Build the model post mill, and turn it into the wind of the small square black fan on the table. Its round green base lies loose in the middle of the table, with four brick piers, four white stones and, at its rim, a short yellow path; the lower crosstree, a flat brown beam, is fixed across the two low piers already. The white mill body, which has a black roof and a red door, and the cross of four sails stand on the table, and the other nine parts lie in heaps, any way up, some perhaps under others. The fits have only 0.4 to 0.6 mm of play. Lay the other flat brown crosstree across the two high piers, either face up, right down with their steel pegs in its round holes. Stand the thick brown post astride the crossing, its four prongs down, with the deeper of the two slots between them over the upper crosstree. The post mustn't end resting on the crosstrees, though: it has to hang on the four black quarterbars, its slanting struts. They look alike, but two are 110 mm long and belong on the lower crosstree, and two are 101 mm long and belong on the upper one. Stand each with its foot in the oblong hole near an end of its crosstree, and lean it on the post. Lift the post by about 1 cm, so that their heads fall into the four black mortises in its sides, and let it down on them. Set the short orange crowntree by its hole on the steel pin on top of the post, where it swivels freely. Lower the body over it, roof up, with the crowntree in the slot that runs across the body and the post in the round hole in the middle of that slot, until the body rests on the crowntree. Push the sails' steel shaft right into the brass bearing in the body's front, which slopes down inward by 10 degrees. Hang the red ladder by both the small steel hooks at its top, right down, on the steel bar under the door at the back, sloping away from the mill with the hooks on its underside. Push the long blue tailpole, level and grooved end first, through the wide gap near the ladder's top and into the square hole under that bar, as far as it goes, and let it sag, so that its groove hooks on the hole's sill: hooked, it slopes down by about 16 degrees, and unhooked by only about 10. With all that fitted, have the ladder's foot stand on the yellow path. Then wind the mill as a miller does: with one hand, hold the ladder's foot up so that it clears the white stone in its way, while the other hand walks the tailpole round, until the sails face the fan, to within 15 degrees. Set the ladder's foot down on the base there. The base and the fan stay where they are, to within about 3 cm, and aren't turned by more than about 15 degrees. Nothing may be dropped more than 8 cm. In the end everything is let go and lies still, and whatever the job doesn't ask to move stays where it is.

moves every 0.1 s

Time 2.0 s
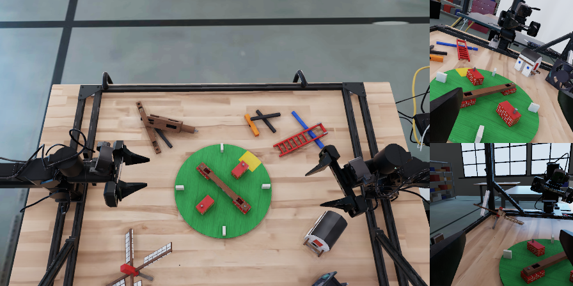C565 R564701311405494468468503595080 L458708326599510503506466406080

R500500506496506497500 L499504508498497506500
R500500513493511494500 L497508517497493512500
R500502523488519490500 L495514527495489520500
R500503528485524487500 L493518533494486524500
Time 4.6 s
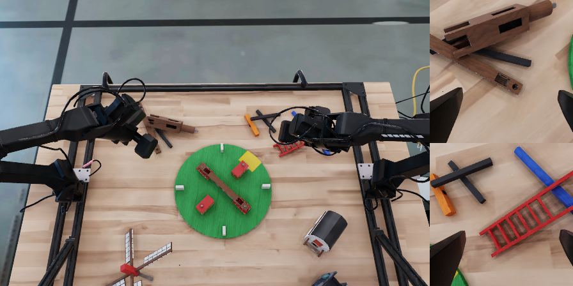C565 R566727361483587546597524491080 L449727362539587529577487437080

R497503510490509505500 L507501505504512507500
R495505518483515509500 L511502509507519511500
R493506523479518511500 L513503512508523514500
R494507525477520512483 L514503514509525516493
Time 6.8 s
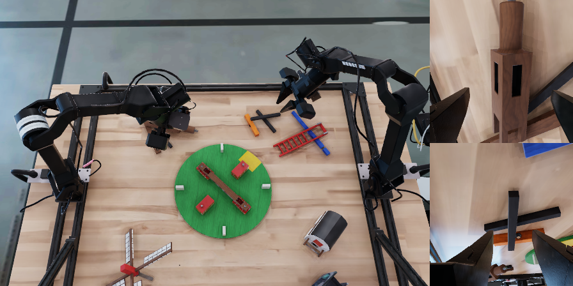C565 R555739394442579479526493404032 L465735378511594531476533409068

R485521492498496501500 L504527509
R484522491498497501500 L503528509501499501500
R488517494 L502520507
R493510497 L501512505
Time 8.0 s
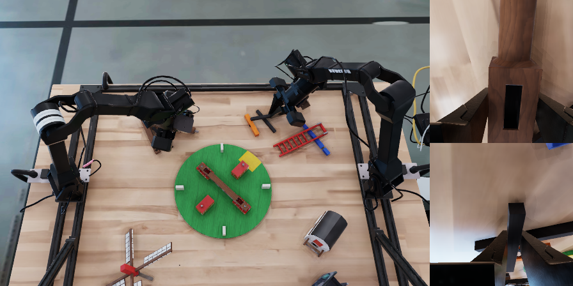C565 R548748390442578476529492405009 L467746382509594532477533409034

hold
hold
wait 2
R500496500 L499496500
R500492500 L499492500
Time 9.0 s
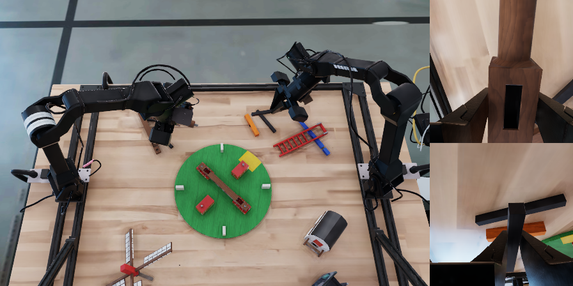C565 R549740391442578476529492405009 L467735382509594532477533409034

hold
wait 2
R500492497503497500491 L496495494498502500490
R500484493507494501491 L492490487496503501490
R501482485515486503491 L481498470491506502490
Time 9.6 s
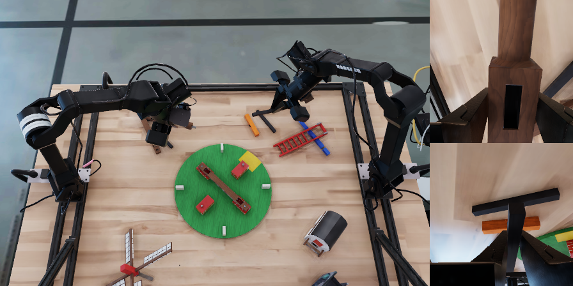C565 R549736389442579478534499406009 L464733378509596528474529408034

R502484478521480504491 L473507457488509504490
R502486475524477503491 L469513450486511505490
R502486475524477503491 L469511451486511504490
R502485475524477504491 L470514452486510503490
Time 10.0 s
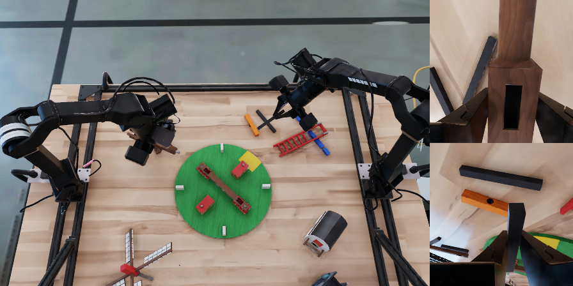C565 R549731380444581484558525422009 L454736362506599511462513408034

R503486474524477504491 L472516454486510504490
R503485475524478504491 L483519473492506503490
R502486475524477504491 L494520490497502501490
R502485475524477504491 L500516500
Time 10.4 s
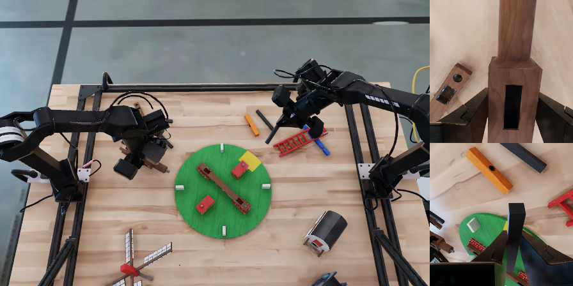C565 R550724369442581494577552462009 L447744350503600498453500411034

R502485475525477504491 L500511500
R502485475525477504491 L500509500
R502485475524477504491 L500510500
R502485474524478504491 L501505500
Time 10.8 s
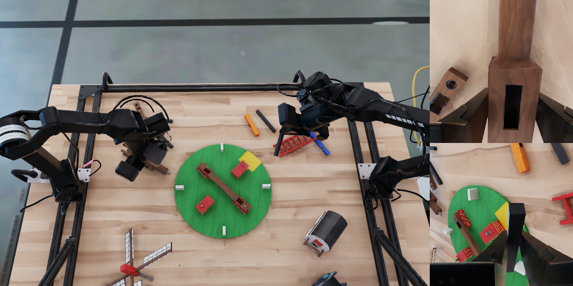C565 R551717359438578501578562508009 L447747350503600499454500411034

R502485474524478504491
R502486475524477504491
R502485475524477504491
R502485475524477504491
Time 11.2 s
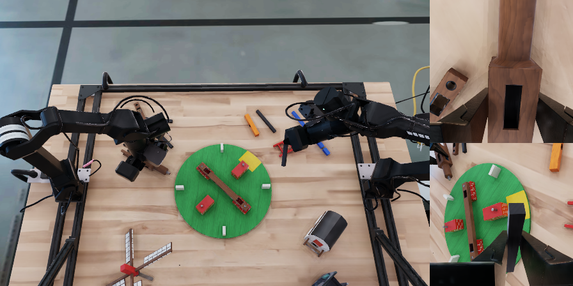C565 R552712349432574504567558546009 L447748350503600499454500411034

R502485475524477504491
R502485475525477504491
R502485474525478504491
R502485474524478504491
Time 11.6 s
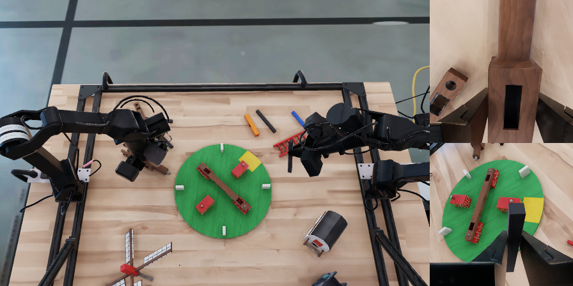C565 R553705338426567506539536585009 L447748350503600498454500411034

R502485474524477504491
R502485474524477504491
R502485474524477504491
R501489481518484503491
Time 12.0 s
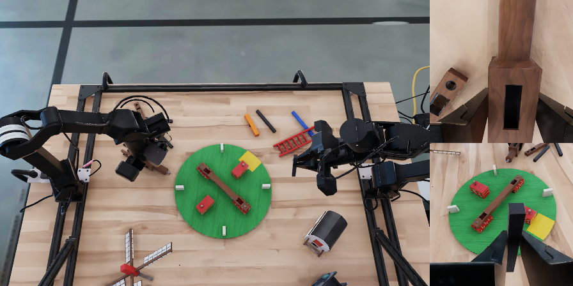C565 R553700328421561502508507599009 L447748350503600498454500411034

R501492488512489502491
R500496495505496501491
R500498499
hold
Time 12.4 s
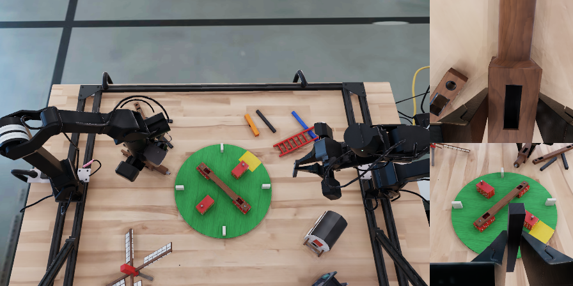C565 R553698326420560501502500600009 L447748350503600498454500411034

hold
hold
hold
L500501500500500500515
L499501500500500500515
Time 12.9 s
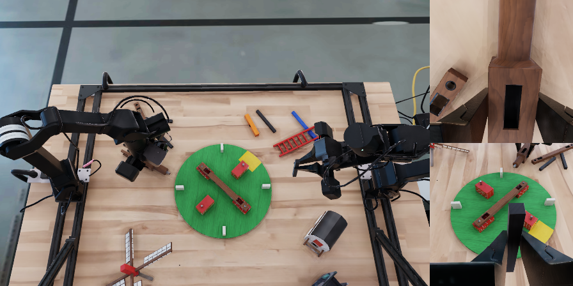C565 R553698326420560501502500600009 L447748350503600498454500411034

L499500500500500500514
hold
hold
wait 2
L500486501
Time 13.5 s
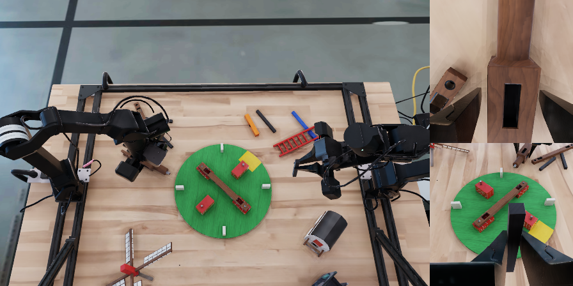C565 R553698326420560501502500600009 L447747350504600499454501411048

L499472501
L497468520503510500500
L494472539505520501500
L493481555507527502493
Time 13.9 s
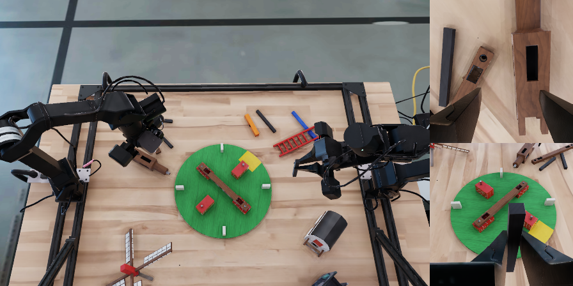C565 R553698326420560501502500600009 L445736360503600501439503421047

L491489560507529503493
L491493563508530503495
L491492563508531503500
L495502541505520502500
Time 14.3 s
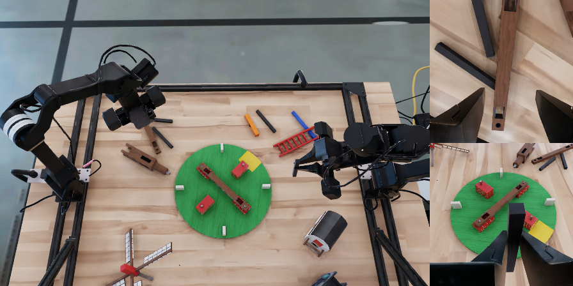C565 R553698326420560501502500600009 L442733383502600509412506452042

L498512519502509501500
L500511505
L500504502
hold
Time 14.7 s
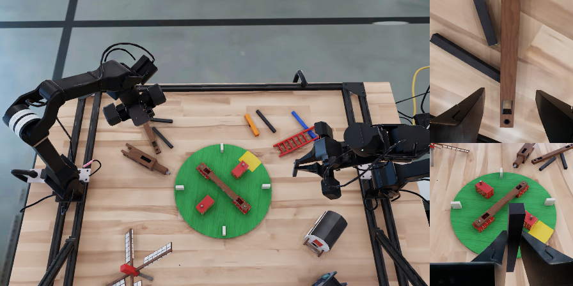C565 R553698326420560501502500600009 L441736386502600509411506455042

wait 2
L501512501
L502525502
L502527502
L501521502
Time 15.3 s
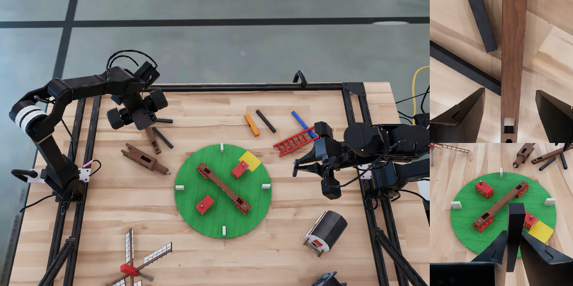C565 R553698326420560501502500600009 L442744387502600509411506456042

L501513501
L500509501
L500504500499500500460
L499502500499500500460
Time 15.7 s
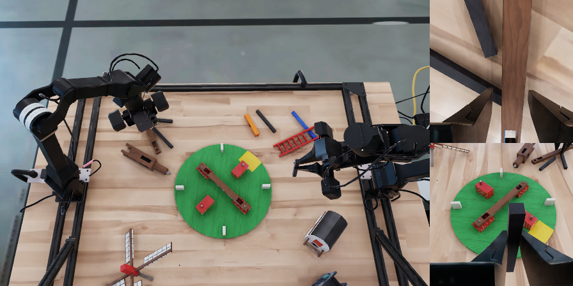C565 R553698326420560501502500600009 L442747387502600509411506455023

L500500500500500500472
L500500500500500500484
L500500500500500500484
L500500500500500500484
L500496500
L500492500
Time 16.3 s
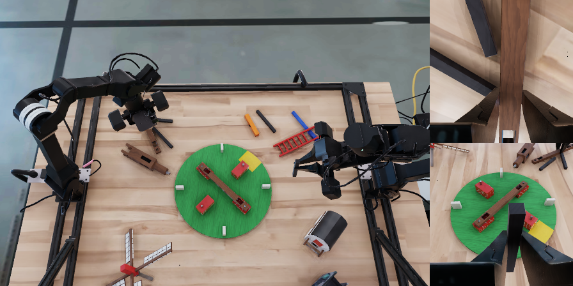C565 R553698326420560501502500600009 L442747387502600509411506455018

L500482501
L500474500
L500481500
L500494500
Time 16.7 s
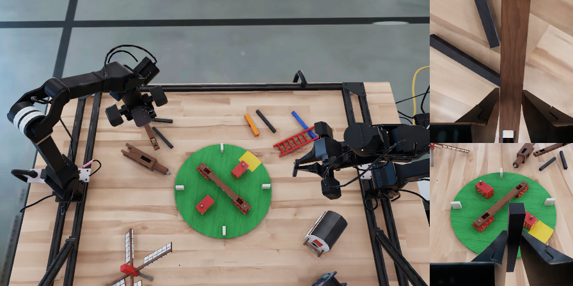C565 R553698326420560501502500600009 L442739387502600508411506455018

hold
hold
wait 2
L505493494500496500490
L510486489499492499490
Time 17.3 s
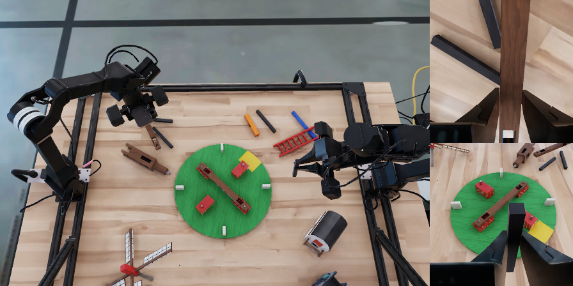C565 R553698326420560501502500600009 L444738386503600509412506453018

L522488476499480498490
L531493466497471499490
L537495460497466498490
L536494461497466498490
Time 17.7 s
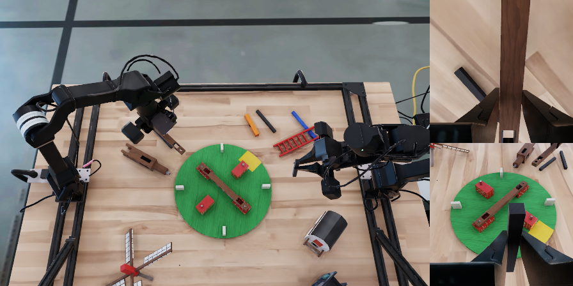C565 R553698326420560501502500600009 L454735375501600507432506426018

L536496460497467498490
L536495460497467498490
L536495460497467498490
L536495460497466498490
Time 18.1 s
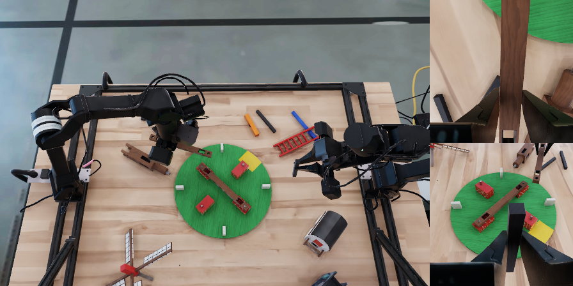C565 R553698326420560501502500600010 L470733357499600505478504403018

L536495461497467499490
L536495461497467499490
L536495460497467498490
L537495460497467497490
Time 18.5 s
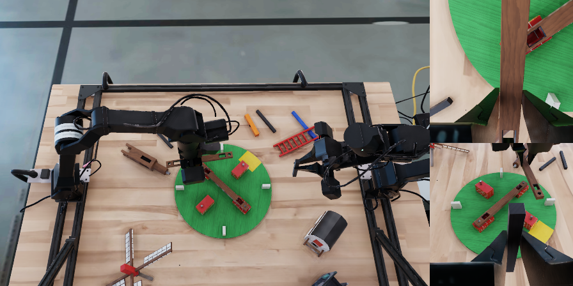C565 R553698326420560501502500600010 L485732341500600502524502403018

L536495460497466498490
L536495460497467498490
L536497461497467498490
L536500462497468498490
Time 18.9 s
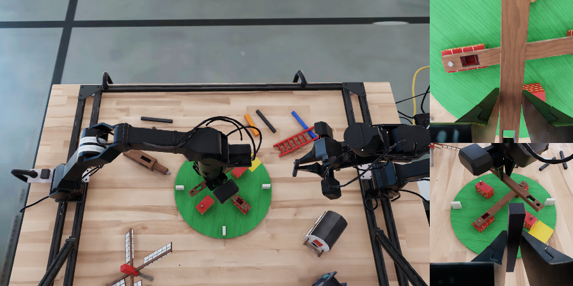C565 R553698326420560501502500600010 L500731326502600501565499424018

L521509477498481499490
L506518492499493500490
L500514501
L500505501
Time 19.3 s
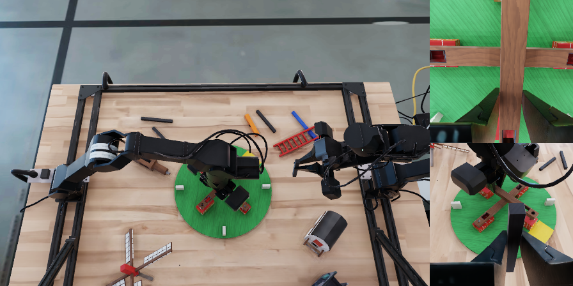C565 R553698326420560501502500600010 L504736322502600500573498432018

hold
hold
hold
L499500500501501500490
L498501501
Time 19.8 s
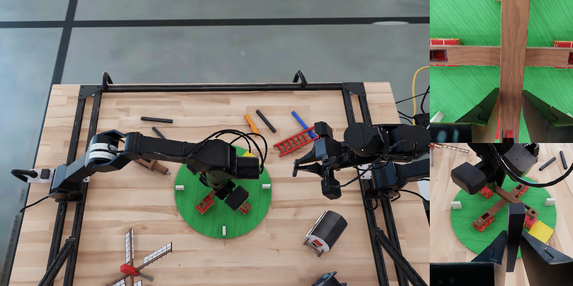C565 R553698326420560501502500600010 L503736322502600500573499432018

L498504501
L499504500
L500503500
L500502500
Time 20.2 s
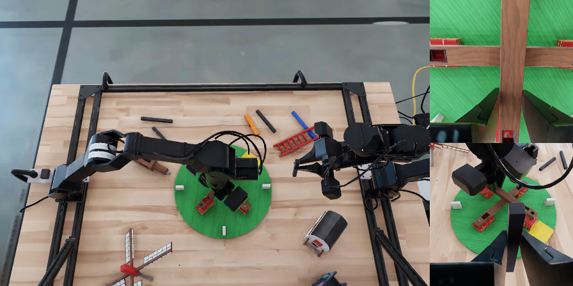C565 R553698326420560501502500600010 L503737322502600500573499431018

L500502500
L500502499
L500503500
L500503501
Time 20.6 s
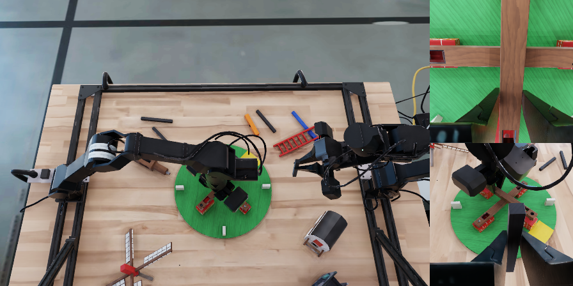C565 R553698326420560501502500600010 L503738322502600500573499431018

L500502501
L500502500
L500505500
L500509500
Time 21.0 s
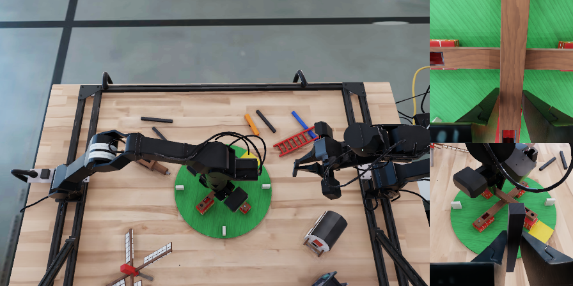C565 R553698326420560501502500600010 L503739322502600500573499431018

L500509500
L501507500
L500504500
hold
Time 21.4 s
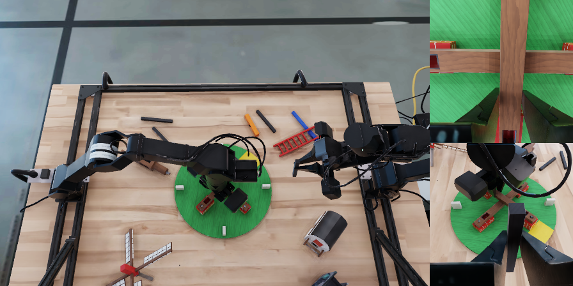C565 R553698326420560501502500600010 L503741322502600500573499431018

hold
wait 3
L500501500500500501516
L500501500500500501516
L500500500500500500513
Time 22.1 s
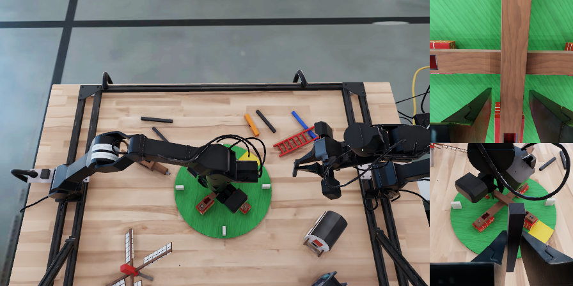C565 R553698326420560501502500600010 L503742322501600500573500431031

L501498500
hold
hold
hold
L500484500
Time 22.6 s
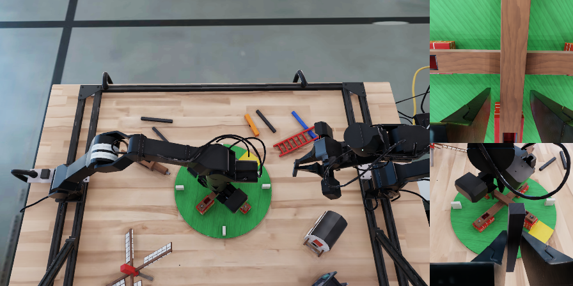C565 R553698326420560501502500600010 L504741322502600500573499431032

L499471500
L483475508500512505500
L468488515500523510500
L459499520500530514509
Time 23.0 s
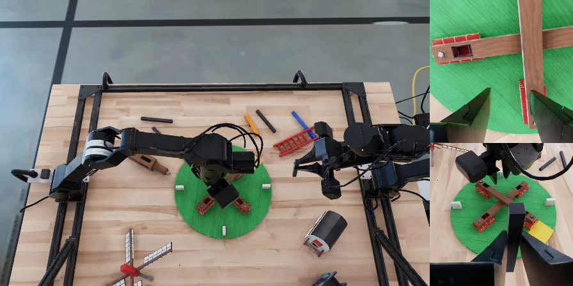C565 R553698326420560501502500600010 L495733326492600500557504418033

L458503520499530514509
L458504521499530513515
L458504521499530513511
L458505521500530514512
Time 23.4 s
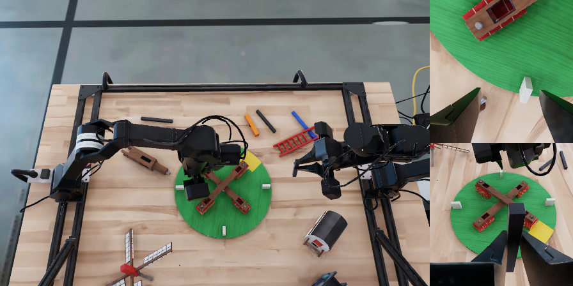C565 R553698326420560501502500600010 L479735334475597504518509402050

L458505521500530514507
L458504521500530513505
L458504521499530513500
L458504522499530513500
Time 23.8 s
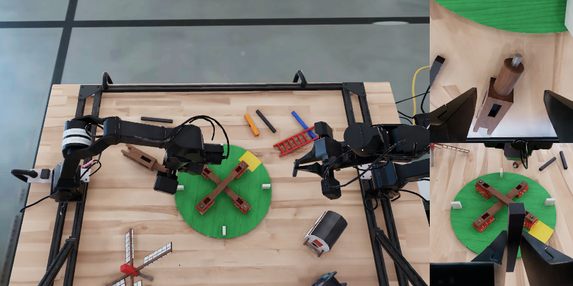C565 R553698326420560501502500600010 L462736342462591516474506404056

L459504521499531513500
L471508515500520509500
L482513510500508504500
L493509504
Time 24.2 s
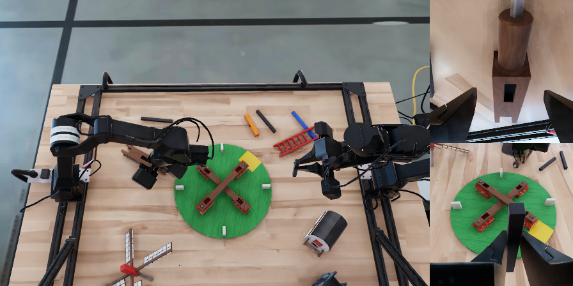C565 R553698326420560501502500600010 L451739348457587524453501412056

L498503501
hold
hold
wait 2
L494510504
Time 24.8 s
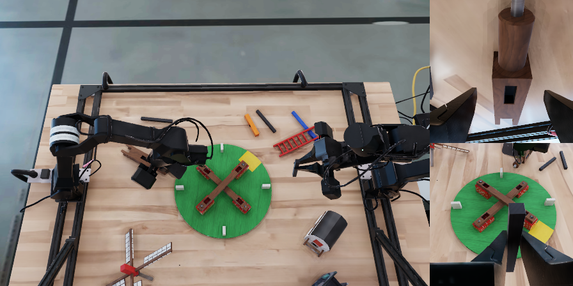C565 R553698326420560501502500600010 L451740348457587524452501412056

L488520507500500501500
L487522507
L491518506
L494512504
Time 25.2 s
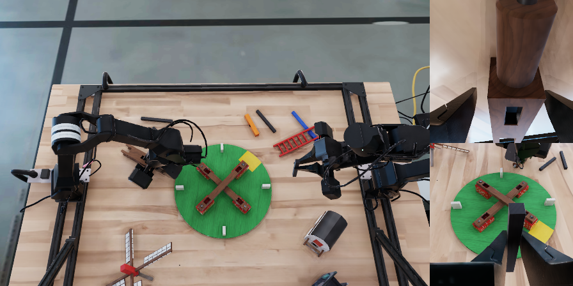C565 R553698326420560501502500600010 L446748350457587524452500412056

L496508503
L498503501500500500460
L499501500500501500460
L499500500500500500460
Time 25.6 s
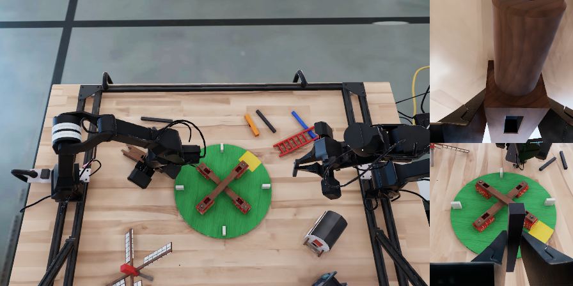C565 R553698326420560501502500600010 L446749351457587524452500412034

L500500500500500500468
L500500500500500500468
L500500500500500500468
L500496500
L500492500
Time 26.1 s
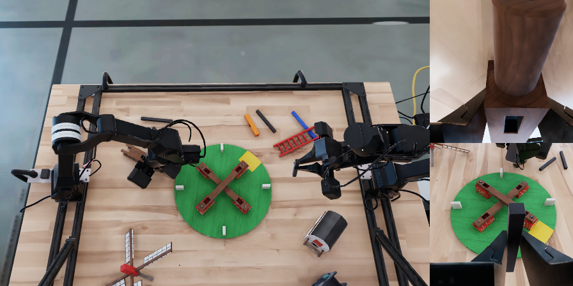C565 R553698326420560501502500600010 L446748351457587524452500412034

L500476500
L500461500
L500472500
L500490500
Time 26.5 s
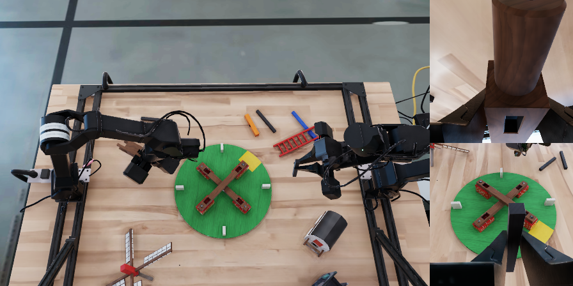C565 R553698326420560501502500600010 L446738351456587524452500412034

hold
hold
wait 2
L506492497498501497490
L511485495495502494490
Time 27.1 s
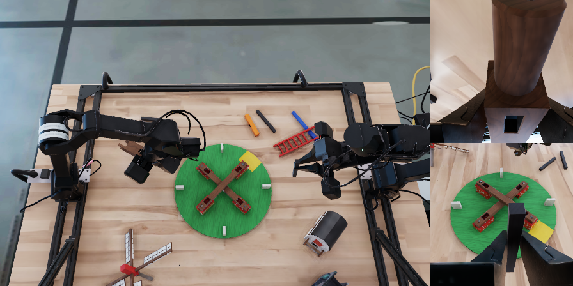C565 R553698326420560501502500600010 L446737351458587524452501412034

L527482489488503485490
L539483484483504478490
L545483481481505475490
L544484481482505475490
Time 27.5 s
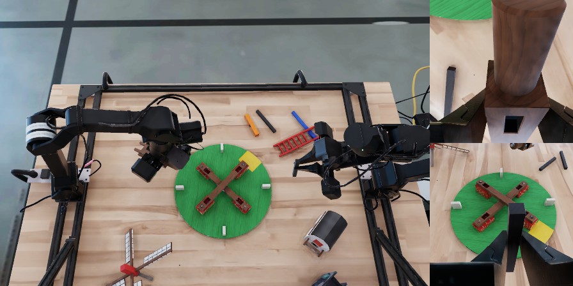C565 R553698326420560501502500600010 L462730344486599503447496416034

L544484482482505475490
L544483482481505475490
L545481482481505475490
L544482481481505475490
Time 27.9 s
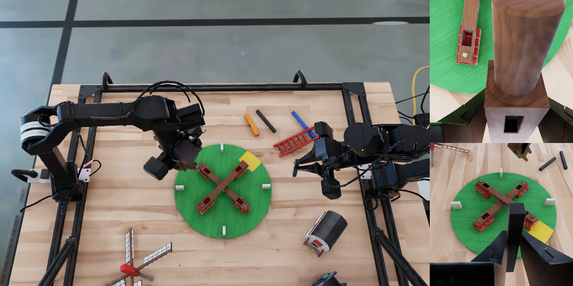C565 R553698326420560501502500600010 L479724337520595477440493420034

L544482481481505475490
L544482482481505475490
L544482482482505475490
L543482482481505476490
